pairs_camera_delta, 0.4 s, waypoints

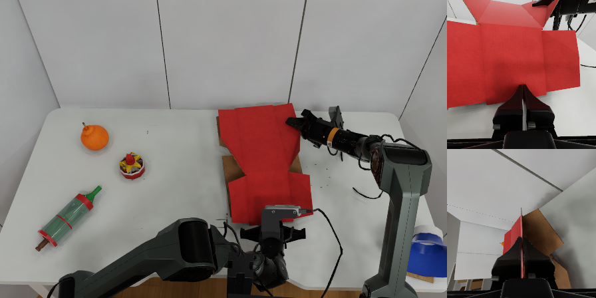R 200 -79 1159, -72 -34 60, 39 53 76, 3. L 134 185 1065, 15 -39 91, 99 -2 -17, 0. Camera 980, 0 -62 -79

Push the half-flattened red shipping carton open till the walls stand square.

R: position x=+2 y=+8 z=-34 rotation rx=-1.4 ry=-0.6 rz=+0.7 grip=-3 | L: position x=+1 y=-4 z=-4 rotation rx=+1.6 ry=+0.1 rz=-0.7
